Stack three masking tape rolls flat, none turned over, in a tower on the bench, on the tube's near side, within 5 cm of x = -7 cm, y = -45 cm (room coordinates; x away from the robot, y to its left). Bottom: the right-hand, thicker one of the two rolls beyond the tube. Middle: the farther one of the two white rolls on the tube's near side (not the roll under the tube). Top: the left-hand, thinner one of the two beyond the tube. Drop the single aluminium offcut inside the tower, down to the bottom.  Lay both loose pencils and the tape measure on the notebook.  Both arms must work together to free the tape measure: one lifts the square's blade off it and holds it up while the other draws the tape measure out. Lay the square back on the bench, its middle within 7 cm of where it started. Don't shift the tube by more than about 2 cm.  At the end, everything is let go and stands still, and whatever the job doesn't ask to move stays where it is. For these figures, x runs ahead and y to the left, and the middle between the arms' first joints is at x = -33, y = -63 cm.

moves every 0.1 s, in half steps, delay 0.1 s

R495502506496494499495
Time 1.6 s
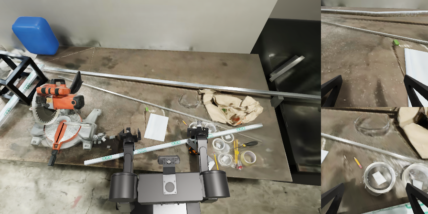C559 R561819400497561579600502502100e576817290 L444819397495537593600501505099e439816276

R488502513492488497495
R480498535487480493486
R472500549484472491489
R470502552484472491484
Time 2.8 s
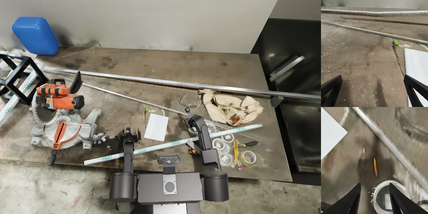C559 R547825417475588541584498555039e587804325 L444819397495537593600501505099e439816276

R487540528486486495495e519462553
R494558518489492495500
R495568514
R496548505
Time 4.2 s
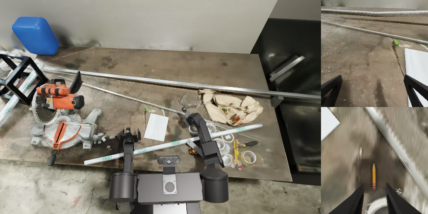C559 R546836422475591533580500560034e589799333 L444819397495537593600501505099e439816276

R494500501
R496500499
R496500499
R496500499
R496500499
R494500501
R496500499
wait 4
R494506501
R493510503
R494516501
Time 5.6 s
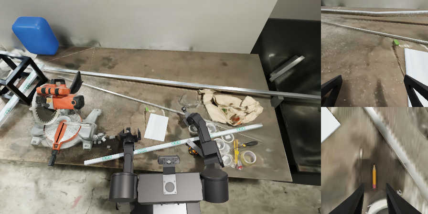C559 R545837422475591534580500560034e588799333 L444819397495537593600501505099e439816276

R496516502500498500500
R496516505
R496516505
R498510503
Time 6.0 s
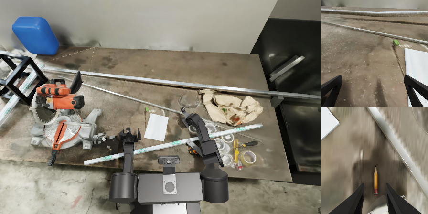C559 R544840423475591534580500560034e588799334 L444819397495537593600501505099e439816276

R497510500
R498512503
R498516503
R498516503
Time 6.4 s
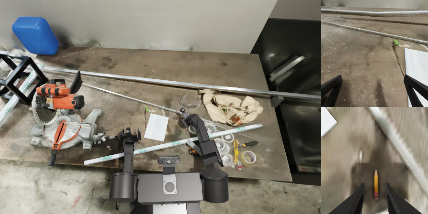C559 R543842423475591534580500561034e587799334 L444819397495537593600501505099e439816276

R499510502
R499510502
R498512503
R498516503
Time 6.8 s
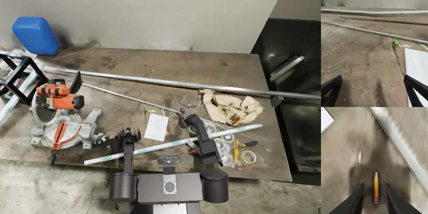C559 R543844424475591534580500560034e586799335 L444819397495537593600501505099e439816276

R498516503
R499512502
R500500500500500500500
R500500500
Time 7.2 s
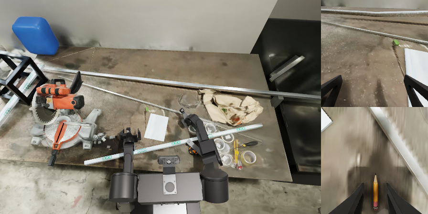C559 R543845425474590535579499561034e586799335 L444819397495537593600501505099e439816276

hold
hold
R500500500500500500466
R500500500500500500466
R500500500500500500482
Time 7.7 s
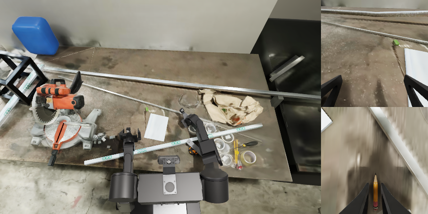C559 R543845425474590535579499561005e586799335 L444819397495537593600501505099e439816276

hold
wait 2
R500470500
R500438500
R453422511505502504496
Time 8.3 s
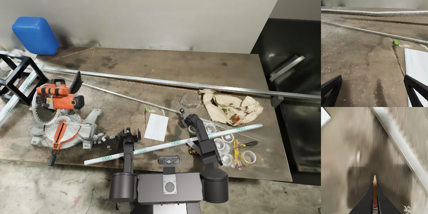C559 R543842423476592531579500561005e584799336 L444819397495537593600501505099e439816276

R419418520508504503496
R377440520506500505496
R368460519506498505496
R376484512
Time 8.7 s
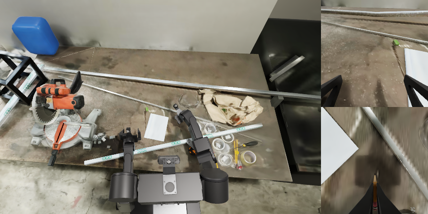C559 R524831427476590536581499559005e574798341 L444819397495537593600501505099e439816276

R386498512499502502496
R387508510
R383510509496500499496
R390524509496502499496e426462541
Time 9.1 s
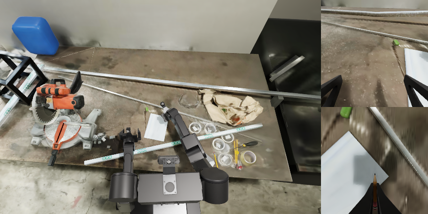C559 R500831430476590536582499557005e558795347 L444819397495537593600501505099e439816276

R397538510e429456540
R448558500494500495496
R486570492492502497496
R512562494495502496496
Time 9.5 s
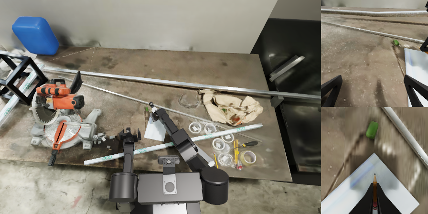C559 R484837431474590536582500557005e547790352 L444819397495537593600501505099e439816276

R516550494495502496496
R513528499
R510514500e509494509
R507504500e509494509
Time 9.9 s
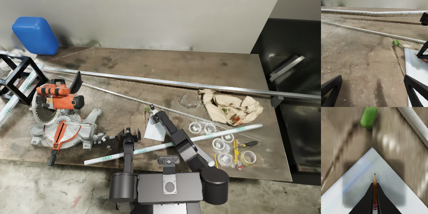C559 R485843431475590535583501556005e546789352 L444819397495537593600501505099e439816276

R512504501
R516504504
R516504504
R516504504
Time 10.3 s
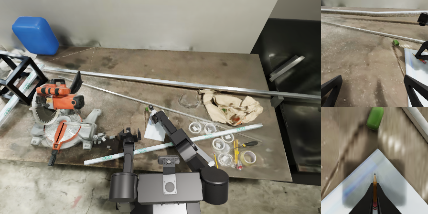C559 R485843430476591535582500557005e546789353 L444819397495537593600501505099e439816276

R514502505
R512502504
R509502501
R504502501
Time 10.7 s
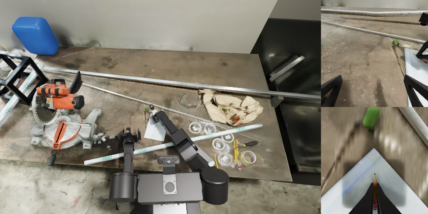C559 R486843431476590535582500557005e547788353 L444819397495537593600501505099e439816276

R504502501
R504502501
R504502501
R504502501
R503502500
R503502500
R503502500
R503502500
R503502500
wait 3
R503502500500500500518
R503502500500500500518
R501502498500500500514
R494502495
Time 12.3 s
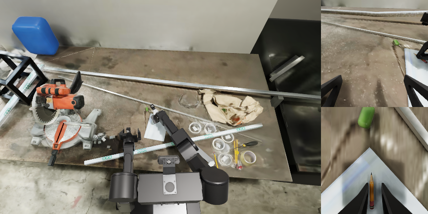C559 R487843432476590535583500556021e548788353 L444819397495537593600501505099e439816276

R492502494
R492502494
R492502494
R492470494
R492440494
R499404494505498504500
R510390483506496505500
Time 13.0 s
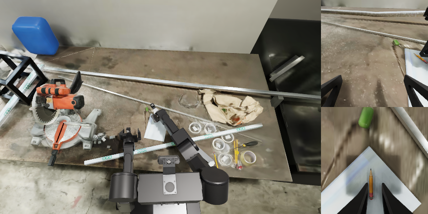C559 R489834430480592532583499556022e551790352 L444819397495537593600501505099e439816276

R539414459509494509506
R564448435507492510506e597546454
R584480420505492506506e614548441
R589486424510490500500
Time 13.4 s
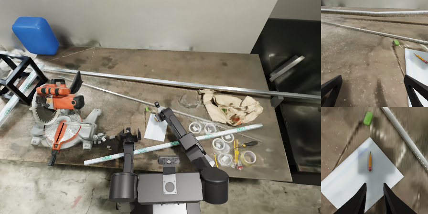C559 R503823420476591534581499559028e565795346 L444819397495537593600501505099e439816276

R571482418507490507506
R570486417506490509500
R583490422507492507506
R589492421506492505500e612498430
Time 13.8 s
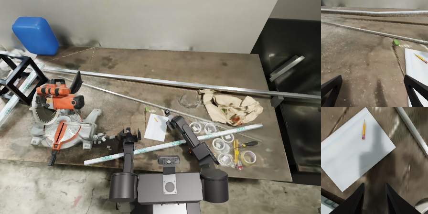C559 R519822405471589534577500564035e586800333 L444819397495537593600501505099e439816276

R586492419505492504506e615484432
R587492420506490499500
R578494416505490504506
R580494417504492505500
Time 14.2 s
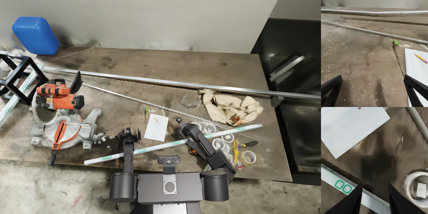C559 R537822390468588534573500568042e608796318 L444819397495537593600501505099e439816276

R587494420505492504506e605446415
R586494421506492502505e604430417
R590496417504490498506
R583498415502492501500
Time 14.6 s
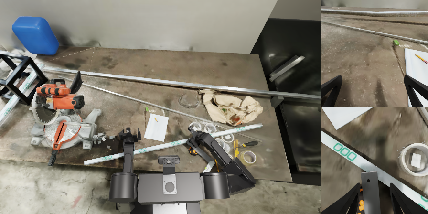C559 R555821375464587535569500573050e627784301 L444819397495537593600501505099e439816276

R585498416502494501505
R587500417502494501500
R586512419500492500507
R584522420500490500505
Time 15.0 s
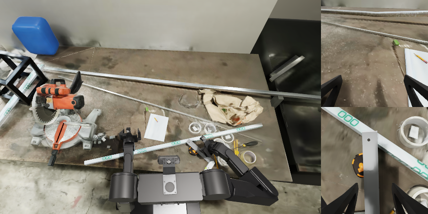C559 R573822360460585535565499576056e640766286 L444819397495537593600501505099e439816276

R553544450498494499500
R530568479496498495500
R500546500e483544486
R494522501e487532488
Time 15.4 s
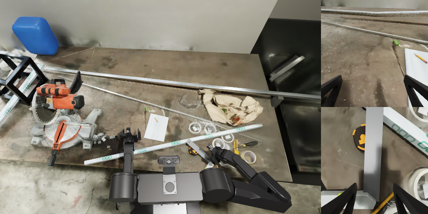C559 R579830353459585532561500579058e644757281 L444819397495537593600501505099e439816276

R497502508
R500502507
R498502506
R498502506
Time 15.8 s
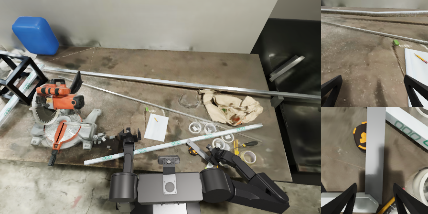C559 R579831353459585532561500579058e643759280 L444819397495537593600501505099e439816276

R498502506
R498502506
R496500505
hold
hold
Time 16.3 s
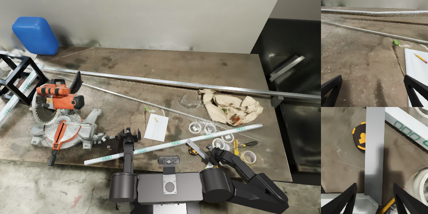C559 R579831353459585532562500579058e642761280 L444819397495537593600501505099e439816276

hold
R493518503503506500500
R486536502503510500500
R478540499498506503500
R484536498
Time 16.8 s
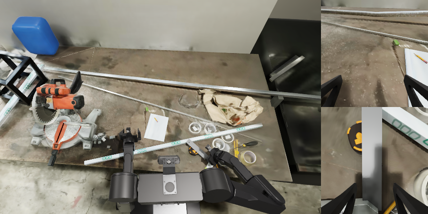C559 R577836354460585535565499576058e640766279 L444819397495537593600501505099e439816276

R494530508
R492532504
R490522500
R496510499
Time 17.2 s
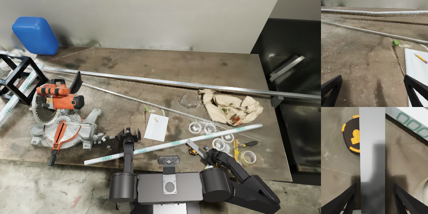C559 R576841355461585535565499576058e638770279 L444819397495537593600501505099e439816276

R500502497
R497502498
R497502498
R497502498
R497502498
R497502498
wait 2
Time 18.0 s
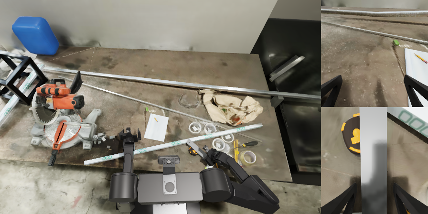C559 R576841355461585535565499576058e638771280 L444819397495537593600501505099e439816276

hold
R500500500500500500460 L519494494493506503500
R500500500500500500460 L539488491486510502500
R500500500500500500460 L564466487482516504500
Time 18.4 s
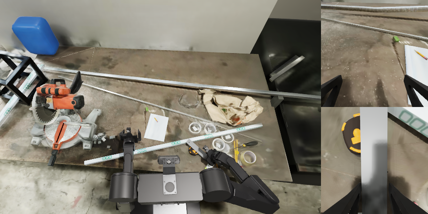C559 R576841355461585535565499576038e638771280 L446821395497544590600501503099e439816277

R501500498500500500463 L585454485478522506500
R500500500500500500463 L594438489482524504500
R501500498500500500463 L597434491483524503500
R501472498 L601442489482524504500
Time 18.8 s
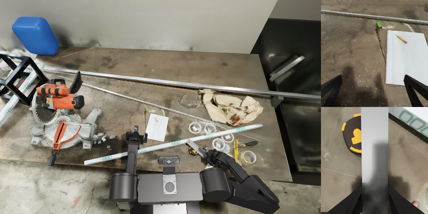C559 R576841355461585535565499576038e638770280 L462817390507564577599505486099e440817283

R501444498 L603446488480524503500
R503414500 L602452485479524502500
R510400497 L602454485480524500500
R517430493503512500490 L600462484479524502500
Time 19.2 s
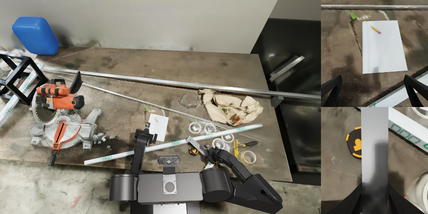C559 R578829357461585535567500575038e640765279 L480812385515579559595505470099e442815298

R519458491503526500490 L598468484479524502500e303358743
R520480482498532503490 L596476480479524505500e274284808
R521482485498532506490 L554506472475528531500e324260800
R526484491499532504490 L564530455477520528500e446318715
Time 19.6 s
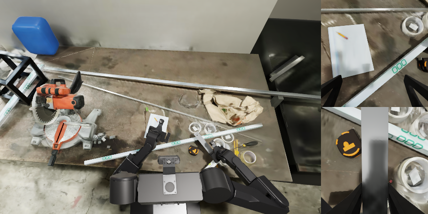C559 R586824357472585545582497557038e642760274 L501803383529583547590494456099e433802326

R530488492499534504490 L590538447488514523500e544392640
R521490491499528504490e485516460 L607538451499516514500
R513492489499522504490 L621532454502512501500
R500492493502510504490 L616538455500508497500e608512521
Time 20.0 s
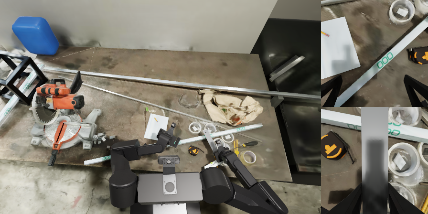C559 R593823357482585549593498537038e640762268 L520807375525586544586500449099e437785350

R494492491 L608550452497508500500e603508515
R494494491 L601552459501508506494
R493494493 L606546465503506500494
R493494493 L601562462500506500495
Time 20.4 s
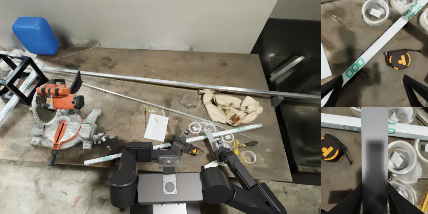C559 R594823357483585550593498536038e639764267 L541815367529585544584499445093e456788350

R493494493 L594578459499506502500e585526467
R493494493 L560580479e555522471
R493494493 L531574498
R493494493 L507554500496498505500
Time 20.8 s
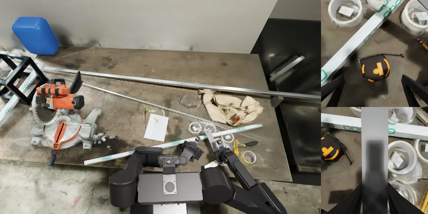C559 R593823357482585550593498536038e639763266 L555828363531584544581500441092e468792346

R494494495 L500526497495496504500
R497496498 L506500499
L508498499
L508498499
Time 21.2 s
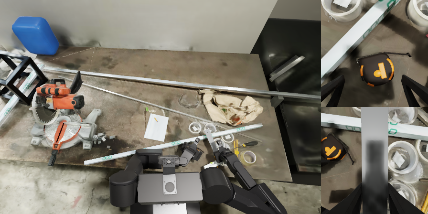C559 R593822356482585550593498536038e639763266 L554832363529585543582501442092e468794344

L508498499
L508498499
L507498497
L504500498
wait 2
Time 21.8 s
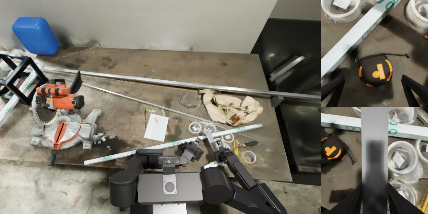C559 R592822356482585550593499536038e639763266 L555831363530585543582500443092e469795343

hold
hold
hold
L502502497
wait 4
L505520504500496500500
L507540507500490500500
L503548507499492502500
L501542506
L499534512
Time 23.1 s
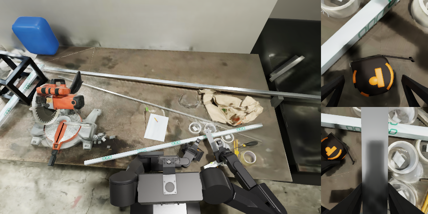C559 R592822356482585550593499536038e639763266 L557839364528585544584500446092e471797339

L500532510
L499520504
L499508502
hold
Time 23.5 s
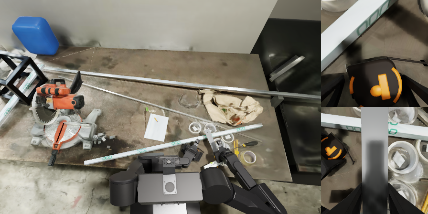C559 R592822356482585550593499536038e639763266 L557843365528585544584500446092e471799338

hold
hold
L500498500500500500460
L500498500500500500460
L502498501500500500460
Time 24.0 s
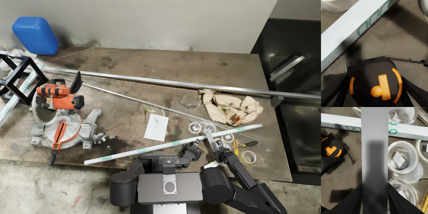C559 R592822356482585550593499536038e639763266 L557843365528585544584500446066e471799338

L502498501500500500460
L500498503500500500460
L500498503500500500460
L490472497
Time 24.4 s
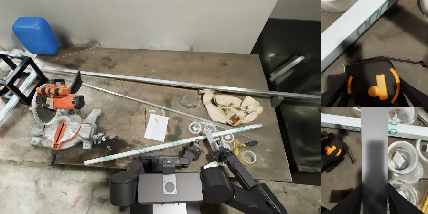C559 R592822356482585550593499536038e639763266 L557843365528585544584500446066e471798338

L477448491
L472422487
L465400497508506496490
L441410517510512497490
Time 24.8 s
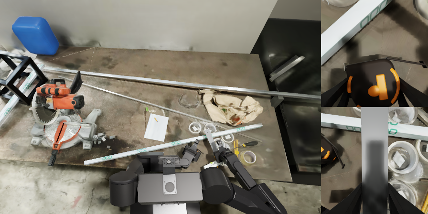C559 R592822356482585550593499536038e639763266 L553833360526588540586498448065e467796341

L426424528511520495490
L399450548507520497490
L391466559504520498490
R491500499498492499490 L389466575507514497490
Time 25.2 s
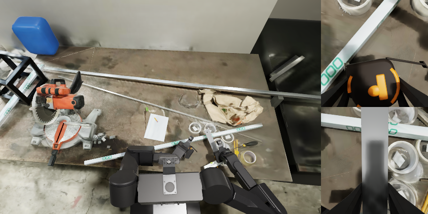C559 R592822356482585550593499536038e639763267 L537826365533588535576498435065e449790347

R483502500497482498490 L391468577508512499490
R470502503496472495490 L395472575508514499490
R465500512496464492490 L392476575508516499490
R466498520499462492490 L387476579508516499490
